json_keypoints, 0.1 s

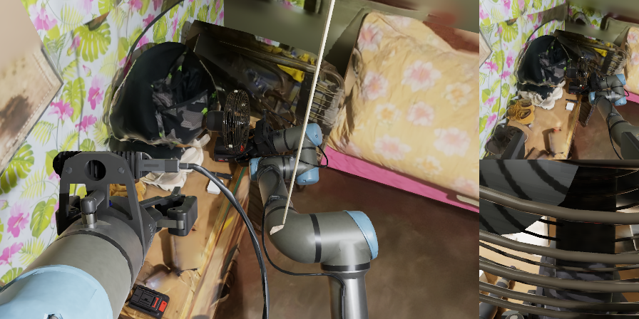R 790 85 35, -7 90 -44, 100 7 0, 69. L 217 79 814, 70 13 -70, 18 -98 0, 87. Camera -9 -90 1313, 51 9 -85, 18 -98 0
{"right": {"points": [797.5, -22.7, 88.2, 745.0, 81.3, 35.2, 834.1, 88.0, 35.4]}, "left": {"points": [133.5, 63.4, 899.0, 226.7, 26.0, 814.3, 207.8, 131.5, 814.7]}}

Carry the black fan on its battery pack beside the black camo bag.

{"right": {"points": [796.9, -22.9, 81.3, 748.9, 82.2, 30.3, 827.7, 88.1, 29.5]}, "left": {"points": [133.5, 63.4, 898.8, 226.9, 26.0, 814.2, 207.9, 131.6, 814.6]}}
